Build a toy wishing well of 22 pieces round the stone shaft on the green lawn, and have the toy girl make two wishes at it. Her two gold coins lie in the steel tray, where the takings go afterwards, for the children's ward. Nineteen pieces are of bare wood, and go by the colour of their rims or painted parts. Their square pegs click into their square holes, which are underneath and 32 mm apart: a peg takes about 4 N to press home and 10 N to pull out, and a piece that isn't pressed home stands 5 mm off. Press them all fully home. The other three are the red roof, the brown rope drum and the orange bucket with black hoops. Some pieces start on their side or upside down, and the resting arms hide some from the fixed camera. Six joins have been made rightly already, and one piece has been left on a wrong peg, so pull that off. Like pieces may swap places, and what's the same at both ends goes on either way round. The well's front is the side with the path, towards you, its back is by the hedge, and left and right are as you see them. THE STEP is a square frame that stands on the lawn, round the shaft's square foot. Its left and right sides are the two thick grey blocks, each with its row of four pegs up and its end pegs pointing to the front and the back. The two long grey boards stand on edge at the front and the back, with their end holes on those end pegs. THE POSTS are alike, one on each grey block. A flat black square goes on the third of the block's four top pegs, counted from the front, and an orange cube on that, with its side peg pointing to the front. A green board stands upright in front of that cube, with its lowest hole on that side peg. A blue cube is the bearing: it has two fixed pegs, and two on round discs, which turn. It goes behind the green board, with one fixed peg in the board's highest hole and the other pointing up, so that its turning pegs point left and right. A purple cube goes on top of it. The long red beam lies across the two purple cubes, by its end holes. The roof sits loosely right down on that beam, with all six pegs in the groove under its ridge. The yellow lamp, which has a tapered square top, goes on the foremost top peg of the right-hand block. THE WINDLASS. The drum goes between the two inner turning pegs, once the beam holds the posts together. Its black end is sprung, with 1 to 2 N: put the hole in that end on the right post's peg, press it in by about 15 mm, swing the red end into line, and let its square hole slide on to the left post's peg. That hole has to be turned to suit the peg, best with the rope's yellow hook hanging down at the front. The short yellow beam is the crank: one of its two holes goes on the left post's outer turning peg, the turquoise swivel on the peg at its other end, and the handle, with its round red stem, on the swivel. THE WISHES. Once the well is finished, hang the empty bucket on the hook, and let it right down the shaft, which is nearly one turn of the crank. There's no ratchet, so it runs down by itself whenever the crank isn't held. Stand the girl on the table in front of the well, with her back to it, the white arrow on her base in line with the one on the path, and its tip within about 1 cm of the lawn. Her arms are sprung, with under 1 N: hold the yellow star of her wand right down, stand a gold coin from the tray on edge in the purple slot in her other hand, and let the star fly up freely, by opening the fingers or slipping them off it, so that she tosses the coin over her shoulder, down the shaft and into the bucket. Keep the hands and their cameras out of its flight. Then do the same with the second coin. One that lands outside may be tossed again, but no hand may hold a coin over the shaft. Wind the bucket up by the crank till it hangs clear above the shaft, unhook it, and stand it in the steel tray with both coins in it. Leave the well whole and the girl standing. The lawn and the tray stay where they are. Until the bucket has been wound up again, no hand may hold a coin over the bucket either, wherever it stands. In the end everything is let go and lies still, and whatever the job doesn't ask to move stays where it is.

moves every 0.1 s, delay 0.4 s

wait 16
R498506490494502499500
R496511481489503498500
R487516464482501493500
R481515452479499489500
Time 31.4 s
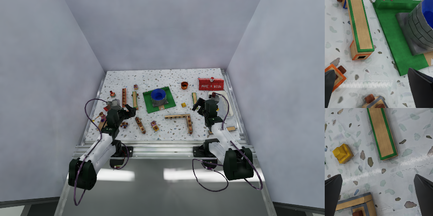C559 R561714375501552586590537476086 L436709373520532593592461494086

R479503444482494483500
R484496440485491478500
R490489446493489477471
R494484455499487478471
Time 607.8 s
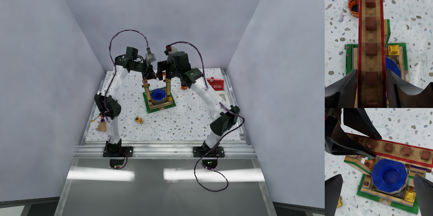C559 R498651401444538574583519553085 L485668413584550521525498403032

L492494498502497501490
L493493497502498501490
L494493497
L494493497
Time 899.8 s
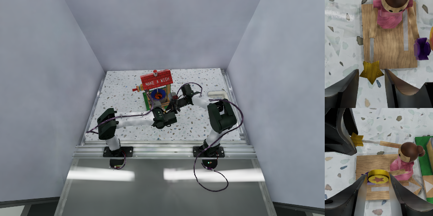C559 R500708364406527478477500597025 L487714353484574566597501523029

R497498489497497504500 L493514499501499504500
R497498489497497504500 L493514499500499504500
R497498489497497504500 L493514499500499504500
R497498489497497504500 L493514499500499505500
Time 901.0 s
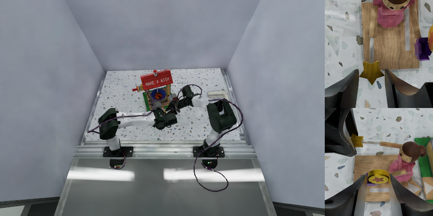C559 R500710364406526478476497597025 L487716353483573566597502523029

R497497489497497503500 L493509499500499504500
R497497489497497504500 L493509499500499504500
R497497490497497504500 L493509499500499504500
R498497490497497503500 L493508499500500504500
R498496492498497503500 L494506500500500503500
R498496492498497503500 L494506500500500503500
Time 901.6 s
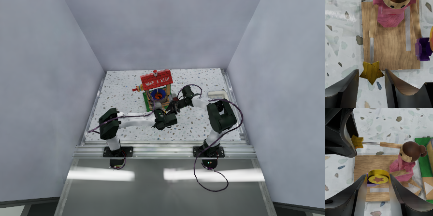C559 R500710364406526478476497597025 L487716353483573566597502523029

R498496492498497503500 L493506499500500503500
R498497492498497502500 L493506499500500503500
R498497492498497502500 L493506499500500503500
R498497492498497502500 L493506499499500503500
R498497493498497502500 L493506499499500503500
R498496493499498503500 L493506499499500503500
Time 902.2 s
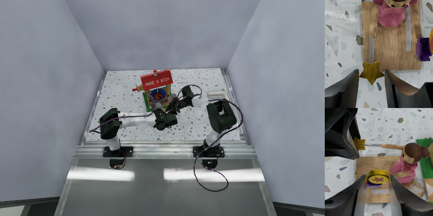C559 R500710364406525477476498597025 L487717353482573566597502524029

R498496493499498503500 L493506499499500503500
R498496494499498503500 L493506499499500503500
R498496493499497503500 L493506499499500503500
R498497493498497502500 L493506499499500503500
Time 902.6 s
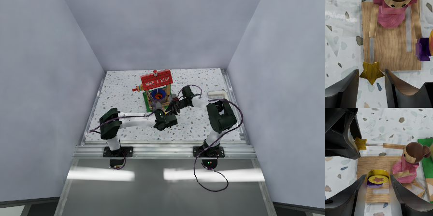C559 R500710363406525477476498597025 L487717353482572567597502524029

R498497493498497502500 L493506499499500503500
R498497493498498502500 L493506499499500503500
R498496494498498503500 L493506499499500503500
R498496494499498503500 L493506499499500503500
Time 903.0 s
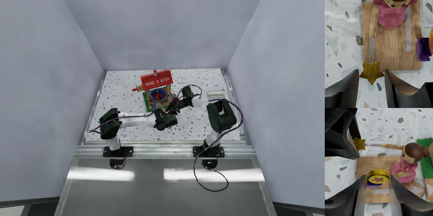C559 R500710363406525477476498597025 L487717353482572567597502524029

R498496494499498503500 L493506499499500503500
R498496493499497503500 L493506499499500503500
R498497493498498502500 L493506499499500503500
R498497493498498502500 L493506499499500503500
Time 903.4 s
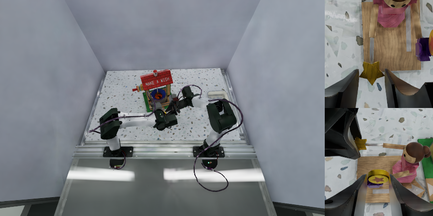C559 R500710363406525477476498597025 L487717353482572567597502524029

R498497493498498502500 L493506499499500503500
R498497493498497502500 L493506499499500503500
R498497493498498502500 L493506499499500503500
R498497493498498502500 L493506499499500503500
R499497494498498502500 L493506499499500503500
R499497494499498502500 L493506499499500503500
R499497495499498502500 L493506499499500503500
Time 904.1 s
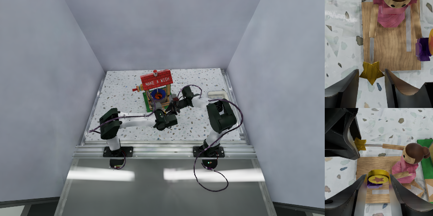C559 R500710363406525477475498597025 L487717353482572567597502524029

R499497495 L493506499499500503500
R499497495 L493506499499500503500
R499497495 L493506499499500503500
R499497495 L493506499499500503500
R499498495 L493506499499500503500
R499499496 L493506499499500503500
R500499497 L493506499499500503500
R500500498 L493506499499500503500
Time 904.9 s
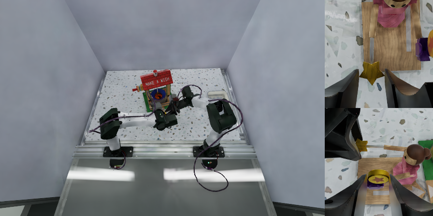C559 R499709363406524476475498597025 L487717353482572567597502524029

R500500498 L493506499499500503500
L493506499499500503500
R501500498501499500500 L493506499499500503500
R502501497502499499500 L493506499499500503500
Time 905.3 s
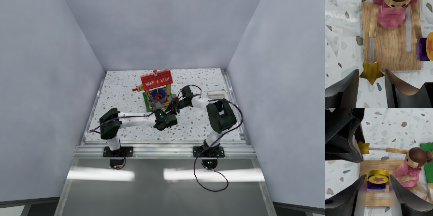C559 R499709362406523475474499597025 L487717353482572567597502524029

R502502498 L493506499499500503500
R501502500501500499500 L493506499499500503500
R500503501 L493506499499500503500
R500504501500500499500 L493506499499500503500
R501507501499500499500 L493506499499500503500
R501509501498500498500 L493506499499500503500
R502512501498501496500 L493506499499500503500
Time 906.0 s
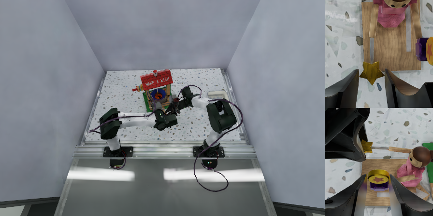C559 R500709361406523474473499596025 L487717353482572567597502524029

R503513502499501495500 L493506499499500503500
R503510503500501496500 L493506499499500503500
R502509503500501496500 L493506499499500503500
R502507504501501497500 L493506499499500503500
R501505505502502497500 L493506499499500503500
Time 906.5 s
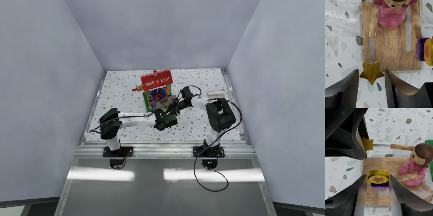C559 R500711361407524473473501596025 L487717353482572567597502524029

R501504506502502497500 L493506499499500503500
R501504506502502497500 L493506499499500503500
R501504506502502497500 L493506499499500503500
R501504506502502497500 L493506499499500503500
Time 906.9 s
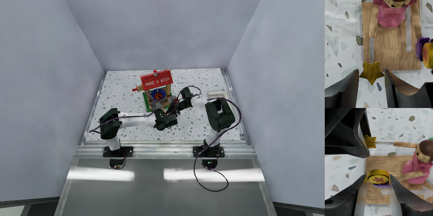C559 R500712360407524472472503596025 L487717353482572567597502524029

R501504506502502497500 L493506499499500503500
R501504506502502497500 L493506499499500503500
R501504505502502497500 L493506499499500503500
R501504505502502497500 L493506499499500503500
R501503505501502498500 L493506499499500503500
R501503505 L493506499499500503500
R501503505 L493506499499500503500
R501503505 L493506499499500503500
R501503505 L493506499499500503500
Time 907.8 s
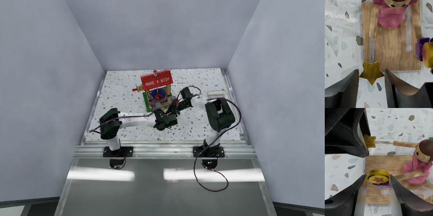C559 R500713360407525473472502596025 L487717353482572567597502524029

R501503505 L493506499499500503500
R501503504 L493506499499500503500
R501502504 L493506499499500503500
R501502503 L493506499499500503500
R501502502 L493506499499500503500
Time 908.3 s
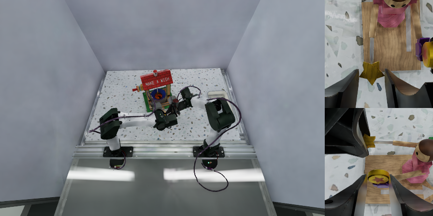C559 R500713360407525473473502596025 L487717353482572567597502524029

R501502502 L493506499499500503500
R501502502 L493506499499500503500
R501501502 L493506499499500503500
R500498503503501501500 L493506499499500503500
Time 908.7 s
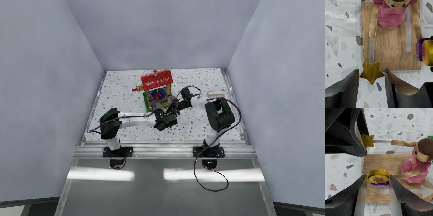C559 R500713361407526473473502596025 L487717353482572567597502524029

R499494504506501502500 L493506499499500503500
R499498503504501501500 L493506499499500503500
R500502500501500501500 L493506499499500503500
R502504497499500500500 L493506499499500503500
R503505497 L493506499499500503500
R503505496 L493506499499500503500
R503505496 L493506499499500503500
R502505496 L493506499499500503500
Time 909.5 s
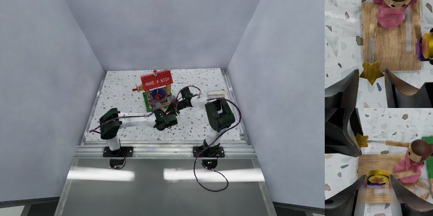C559 R499713362407526475474499597025 L487717353482572567597502524029

R502505496 L493506499499500503500
R502505496 L493506499499500503500
R502505496 L493506499499500503500
R502505496 L493506499499500503500
R503505496 L493506499499500503500
R502505496 L493506499499500503500
R502505496 L493506499499500503500
R502505496 L493506499499500503500
R502505496 L493506499499500503500
R502505496 L493506499499500503500
R502505496 L493506499499500503500
R502505496 L493506499499500503500
R502505496 L493506499499500503500
R502505496 L493506499499500503500
R502505496 L493506499499500503500
R502505497 L493506499499500503500
R502503498 L493506499499500503500
R501502499 L493506499499500503500
L493506499499500503500
L493506499499500503500
L493506499499500503500
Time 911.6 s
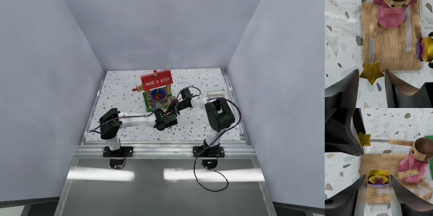C559 R500714362407526475474500596025 L487717353482572567597502524029

L493506499499500503500
R501501500 L493506499499500503500
L493506499499500503500
R500500500 L493506499499500503500
L493506499499500503500
R500500500500500500514 L493506499499500503500
R500500500500500500514 L493506499499500503500
R500500500500500500512 L493506499499500503500
R499497501 L493506499499500503500
R499495501 L493506499499500503500
R499495501 L493506499499500503500
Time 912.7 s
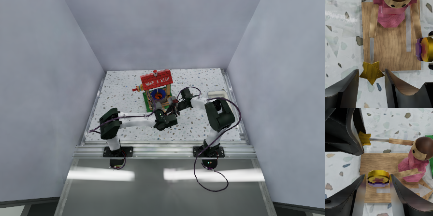C559 R500714361407526475474500596033 L487717353482572567597502524029

R499495501 L493506499499500503500
R499495500 L493506499499500503500
R499495500 L493506499499500503500
R503493501501499501500 L493506499499500503500
R508492503502498501500 L493506499499500503500
R513492502501498500500 L493506499499500503500
R515490503 L493506499499500503500
R520489500498497498500 L493506499499500503500
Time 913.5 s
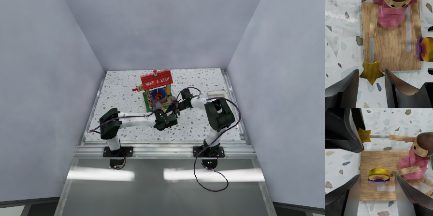C559 R500715362407527475474500597039 L487717353482572567597502524029

R525490497496497496500 L493506499499500503500
R531490498492499486520 L493506499499500503500
R536493497490500476520 L493506499499500503500
R527493505490507467514 L493506499499500503500
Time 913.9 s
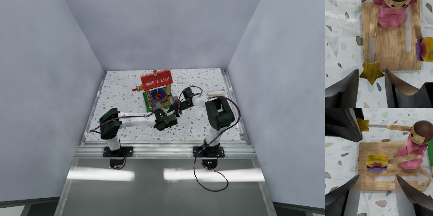C559 R505716363407529476474498597039 L487717353482572567597502524029

R519495514492515462500 L493506499499500503500
R509490520494524464500 L493506499499500503500
R502479527499530468500 L493506499499500503500
R496463538506537476500 L493506499499500503500
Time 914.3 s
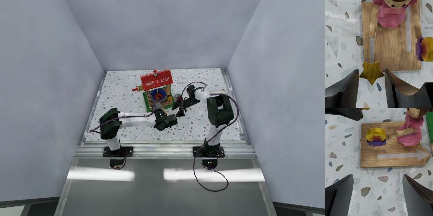C559 R514715366412540476476505597059 L487717353482572567597502524029

R493454546511542482500 L493506499499500503500
R490448550513548491500 L493506499499500503500
R488443553516552498500 L493506499499500503500
R488443553517553506500 L493506499499500503500
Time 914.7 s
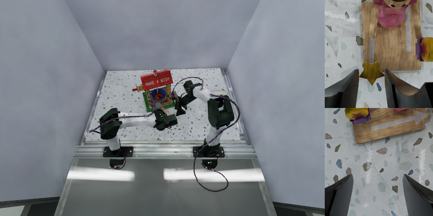C559 R517716370428567485496518598059 L487717353482572567597502524029

R488443554519553511500 L493506499499500503500
R492457549519549514500 L493506499499500503500
R497473543518544515500 L493506499499500503500
R502493531514536512500 L493506499499500503500
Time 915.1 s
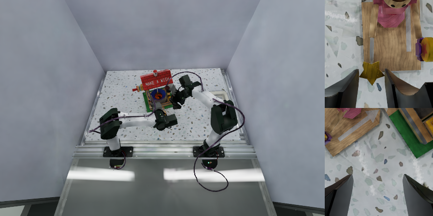C559 R516707380440578518537507593059 L487717353482572567597502524029

R504501525512530510500 L493506499499500503500
R502498516510521508500 L493506499499500503500
R499495509509514507500 L493506499499500503500
R496486508508508507500 L493506499499500503500
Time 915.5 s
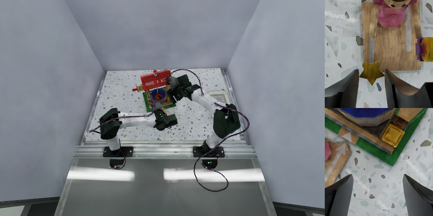C559 R514703390451571550571499570059 L487717353482572567597502524029

R494479508509505506500 L493506499499500503500
R492474509509503506500 L493506499499500503500
R492474509509503506500 L493506499499500503500
R492475507508502506500 L493506499499500503500
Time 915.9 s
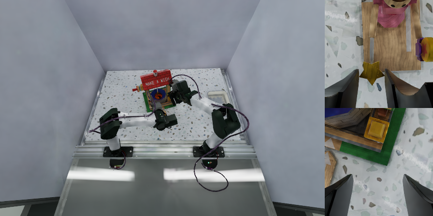C559 R517712391461571559583499556059 L487717353482572567597502524029

R493475507508502506500 L493506499499500503500
R493476507508502505500 L493506499499500503500
R493476507508502505500 L493506499499500503500
R493476507508502505500 L493506499499500503500
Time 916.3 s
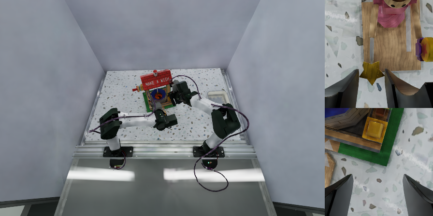C559 R517712392462570560584499554059 L487717353482572567597502524029

R493476506508502505500 L493506499499500503500
R493476506508502505500 L493506499499500503500
R494478506507501505500 L493506499499500503500
R495481505506501504500 L493506499499500503500
R496483505505501504500 L493506499499500503500
R496484504505501504500 L493506499499500503500
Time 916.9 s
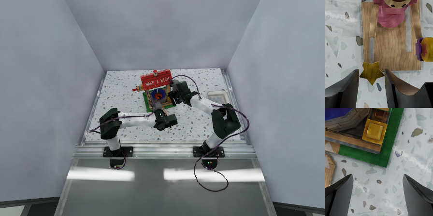C559 R517711392462569562584499553059 L487717353482572567597502524029

R496484504505501504500 L493506499499500503500
R496484504505501504500 L493506499499500503500
R496484504505501504500 L493506499499500503500
R496484504504501504500 L493506499499500503500
R496486504504501503500 L493506499499500503500
R497489503503501503500 L493506499499500503500
R497489503503501502500 L493506499499500503500
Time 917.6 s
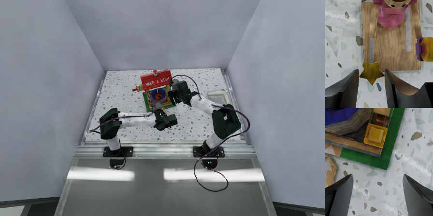C559 R517710393461567563585499553059 L487717353482572567597502524029

R497489503503501502500 L493506499499500503500
R497489503503501502500 L493506499499500503500
R497489503503501502500 L493506499499500503500
R497489503503501502500 L493506499499500503522
R497489503503501502500 L493506499499500503522
R497489503503501502500 L494505499499500503516
R497489503503500502500 L497501500
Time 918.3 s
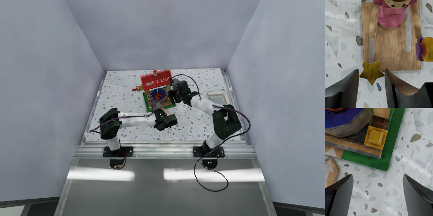C559 R516709393461566564585499553059 L487717353482572567597502524029

R497490503503500502500
R498492503503500502500
R498494503
R498496502
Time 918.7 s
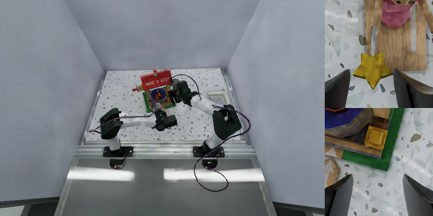C559 R516708393461566564585499552059 L486719352481572566597504524050

R499497502
R499498501
hold
hold
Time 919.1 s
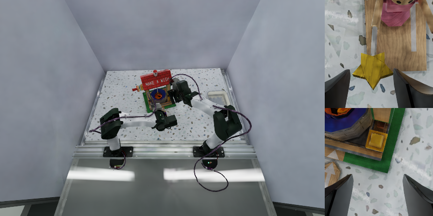C559 R516707393460564565585500552059 L486719352481572566597504524050

hold
hold
hold
hold
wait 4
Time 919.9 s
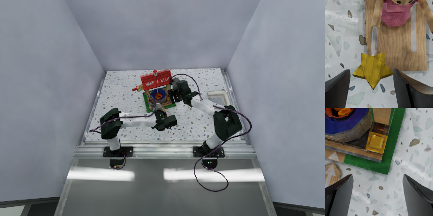C559 R516706394460563566585500552059 L486719352481572566597504524050

hold
L501500500
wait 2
L499491492499498501500
L498483483498497502500
L501472471496499503500
L508466462495501502500
L494468463487508503500
L477472467479512503500
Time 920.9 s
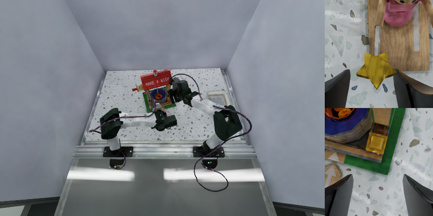C559 R516706394460563566585500552059 L485718352479572566597506524050

L463481482477516501500
L459485493477520498500
L459498498479523497500
L469506500481526495500
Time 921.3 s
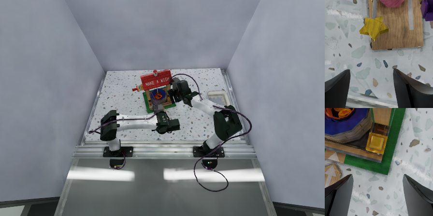C559 R516706394460563566585500552059 L487709343481575564598510518050

L480510499484531492500
L487509501486535490500
L494506505491539487500
L499504509495542485500
